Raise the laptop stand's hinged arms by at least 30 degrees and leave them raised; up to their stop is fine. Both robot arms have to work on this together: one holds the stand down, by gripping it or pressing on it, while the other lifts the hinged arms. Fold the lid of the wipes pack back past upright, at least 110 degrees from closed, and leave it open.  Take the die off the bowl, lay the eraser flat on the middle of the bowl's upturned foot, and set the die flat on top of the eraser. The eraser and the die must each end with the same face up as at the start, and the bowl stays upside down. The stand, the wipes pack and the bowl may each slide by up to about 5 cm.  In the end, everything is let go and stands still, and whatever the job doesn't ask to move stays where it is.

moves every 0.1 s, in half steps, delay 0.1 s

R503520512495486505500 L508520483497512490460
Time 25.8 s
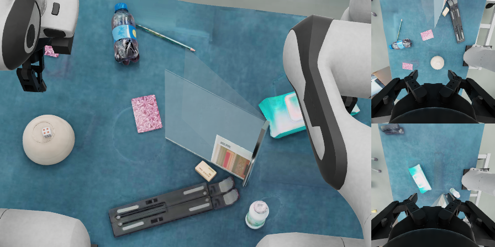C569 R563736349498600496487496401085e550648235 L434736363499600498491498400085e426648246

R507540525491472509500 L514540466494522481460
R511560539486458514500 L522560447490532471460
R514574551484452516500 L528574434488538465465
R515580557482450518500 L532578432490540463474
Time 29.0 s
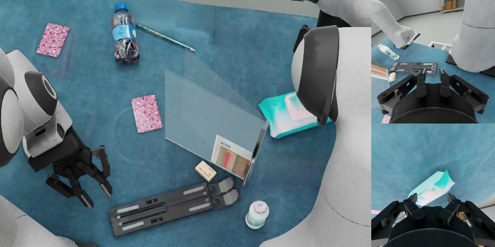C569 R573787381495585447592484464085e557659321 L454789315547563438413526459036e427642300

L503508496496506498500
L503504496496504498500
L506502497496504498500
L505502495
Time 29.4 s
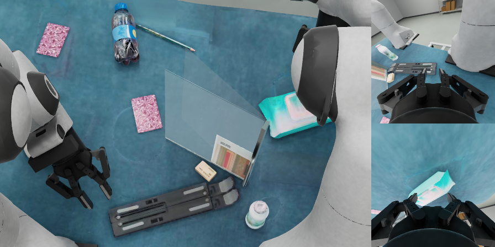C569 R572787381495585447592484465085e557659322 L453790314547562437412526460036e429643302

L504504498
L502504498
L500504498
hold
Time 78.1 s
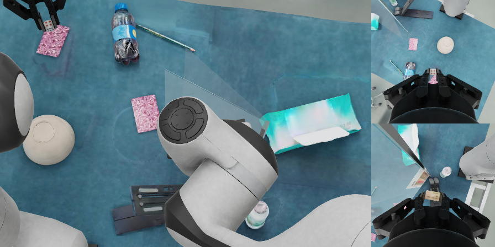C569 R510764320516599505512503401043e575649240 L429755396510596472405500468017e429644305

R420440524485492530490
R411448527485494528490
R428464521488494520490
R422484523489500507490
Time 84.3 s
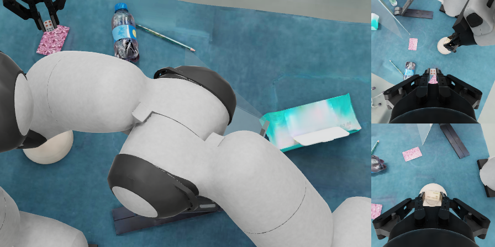C569 R421790353541591493481501402043e493683309 L429755396510596472405500468017e429644305

R492500501
R494504501
R496502500
R496502500
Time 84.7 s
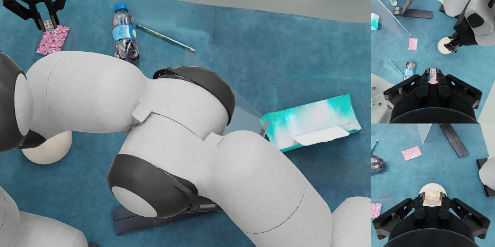C569 R421790352541591493481500402043e493683309 L429755396510596472405500468017e429644305

R496502500
R496502500
R496502500
R496502500
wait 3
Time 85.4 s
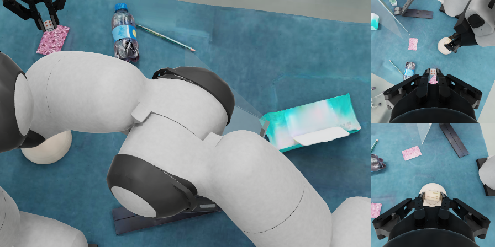C569 R420790352541591492481500402043e493684309 L429755396510596472405500468017e429644305

hold
R498502500500500500529
R500502500500500500529
R500502500500500500529
R500500502500500500522
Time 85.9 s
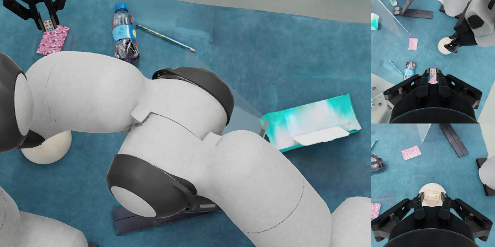C569 R420791352541591492481500402054e493684309 L429755396510596472405500468017e429644305

R499492506502500500513
R497486506502500502505
R499486506
R502488502
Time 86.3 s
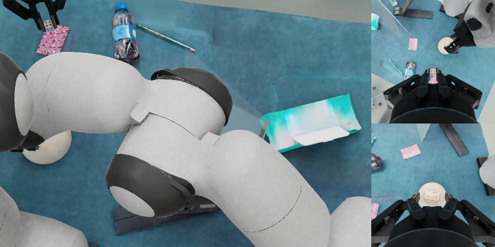C569 R420792352541591492481500402072e492685309 L429755396510596472405500468017e429644305

R506492499
R508494499
R508494499
R508494499
R508496499
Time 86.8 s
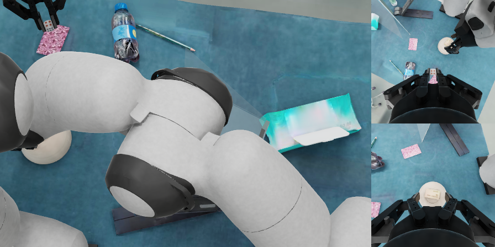C569 R419791353540591492481500402072e492685309 L429755396510596472405500468017e429644305

R510496499
R510498497
R510474499
R508450499
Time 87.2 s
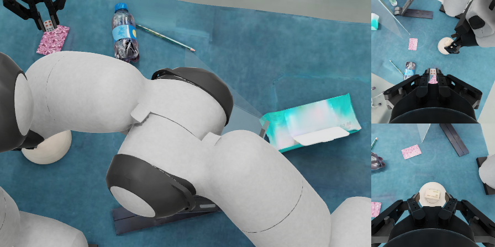C569 R419791353540591492481500402072e493684309 L429755396510596472405500468017e429644305

R526432495500498504500
R543422491501498510500
R553430486501500512500
R566438480502500518500
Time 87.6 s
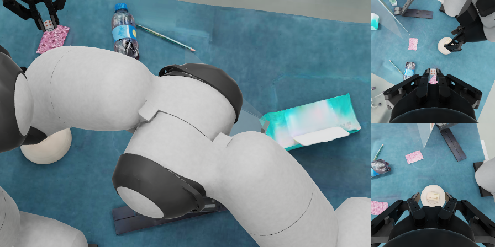C569 R422782353539592493482501402072e497677307 L429755396510596472405500468017e429644305

R575446473503500522500
R583450468503500524500
R569462470502500520500
R569458468502500520500 L495512474
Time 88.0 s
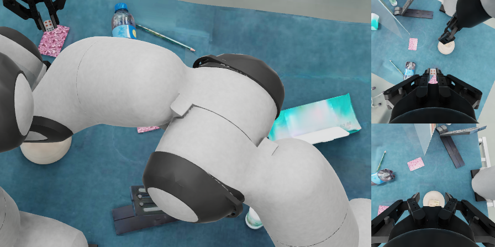C569 R432773352532595494481501402072e508663303 L429755396510596472405500468017e429644305

R569456468503500522500 L490526449
R571452467503498526500 L487538423
R557460475503498522500 L489532425
R559456475505498522500 L490528413
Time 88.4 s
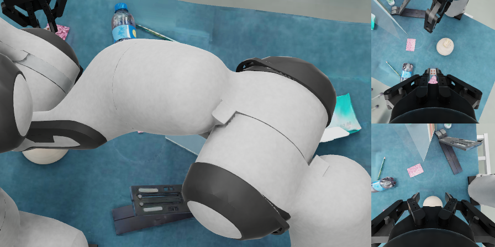C569 R442767348524597495481500402072e519653296 L427759392509595471405499468017e428644304

R561454475505500524500 L489526407
R565450474505500526500 L488528397
R552456480505498522500 L489522411
R556452479505498522500 L489524407
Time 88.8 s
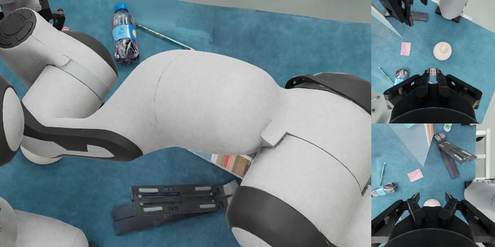C569 R452761345515599496481499402072e531645287 L425764382508595470405498468017e427642298

R558450479507498523500 L489526405
R564446480507498527500 L488532397
R551454486507500523500 L492526412
R531468492506500515500 L493528410
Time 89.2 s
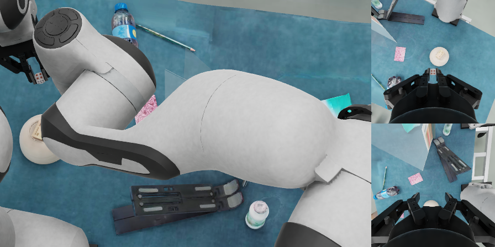C569 R462755342506600498481499402072e542641277 L423768372508595470405498468017e425641292

R510480497503498512500 L491530408
R492492501503498508500 L491534404
R485498506501498506500 L494530416
R483498508 L498536432505502495490
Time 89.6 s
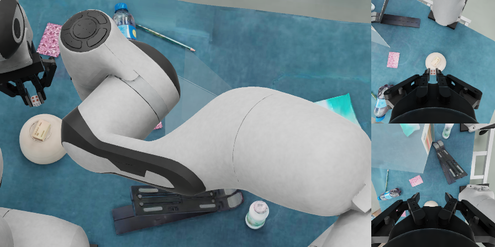C569 R467752340503600499481500402072e548640270 L421773361508595470405498468017e423641286

R481498510501498506500 L502538449505502495490
R483498510 L503540459503502496490
R487498508 L502534468
R491500505 L501532476
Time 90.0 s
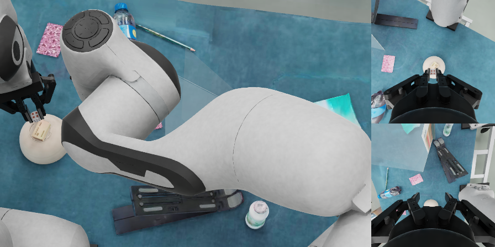C569 R465751341500600500482500402072e548640270 L420778355508595471406498467017e423641283

R493502505 L500532482
R495502505 L500532486
R495502505 L502532486
R495500505 L502532486
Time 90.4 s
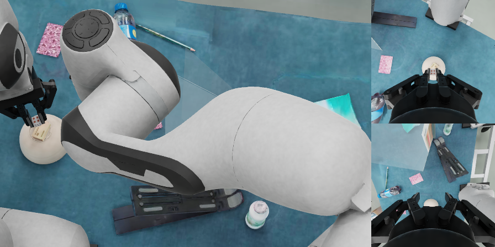C569 R465752341500600500482500402072e548640270 L420781355508596472406498467017e423641284

R496498502 L505530487
L505528487
L507524487
L509520487501502494490
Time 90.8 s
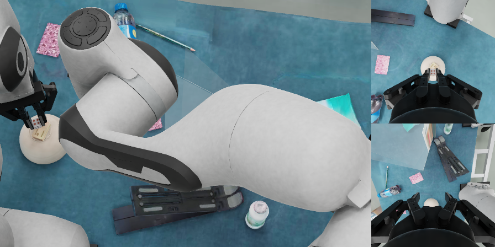C569 R464752342500600499482499402072e547640271 L419784354507596471405497468017e423641287

L509516487501502494490
L510512487501502494490
L510510487501502494490
L510510487501502494490
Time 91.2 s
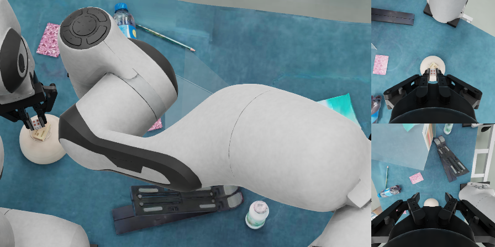C569 R464752342500600500482499402072e547640271 L419785354507596472405497468017e423641288

L510510487501502494490
L511508489501500494490
L509506493
L506502497
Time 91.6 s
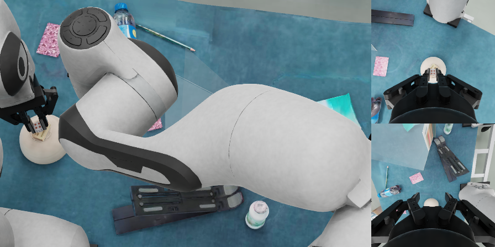C569 R464752342500600500482499402072e547640271 L420786353509596472405499468017e423641288

hold
hold
hold
hold
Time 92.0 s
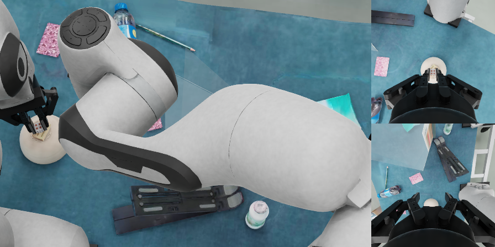C569 R464752342500600499482499402072e547640271 L420786353510596472405500468017e423641288

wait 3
L502500498500500500540
L500500498500500500540
L500498498500500500540
L498496500500500500540
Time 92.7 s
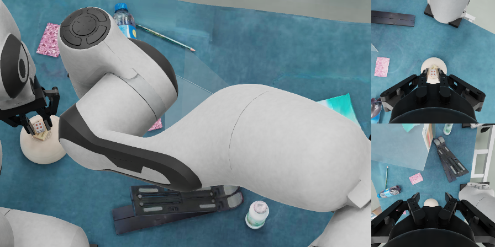C569 R464752342500600499482499402072e548640271 L421787352510596472405500468031e423641288

L497494504500500500534
L497494504500500500525
L497496504500500500516
L497496504500500500508
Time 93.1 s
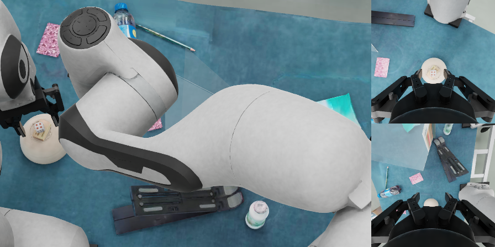C569 R464751342500600499482499402072e548640271 L421787352510596472405500468066e423641288

L496496502
L496498502
L496498500
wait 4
L498482498
L500464498
L498448500
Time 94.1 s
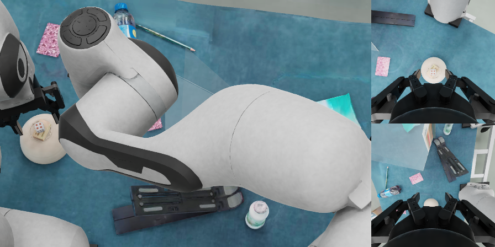C569 R464751342500600499482499402072e548640271 L421785353510596472405501468070e423641287

L496436502
L477424513
L463416525
L466436520
